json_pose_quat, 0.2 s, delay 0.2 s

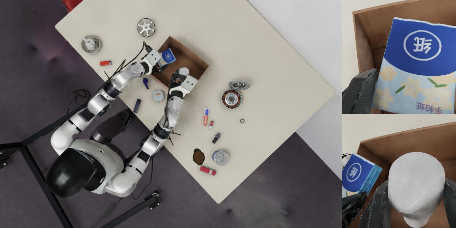R 497 -58 162, 84 34 -41, 18 -91 -38, 44. L 498 49 145, 76 -24 -60, -28 -96 3, 60. Camera 295 -150 1186, 4 3 -100, 60 -80 0
{"right": {"position": [0.497, -0.058, 0.162], "rotation": [0.214, -0.840, 0.017, -0.498], "gripper": 0.044}, "left": {"position": [0.498, 0.049, 0.145], "rotation": [0.075, 0.887, -0.120, 0.440], "gripper": 0.060}}

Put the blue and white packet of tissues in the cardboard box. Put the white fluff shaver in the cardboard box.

{"right": {"position": [0.504, -0.058, 0.134], "rotation": [0.201, -0.869, 0.069, -0.448], "gripper": 0.000}, "left": {"position": [0.487, 0.020, 0.113], "rotation": [0.076, 0.899, -0.074, 0.424], "gripper": 0.020}}
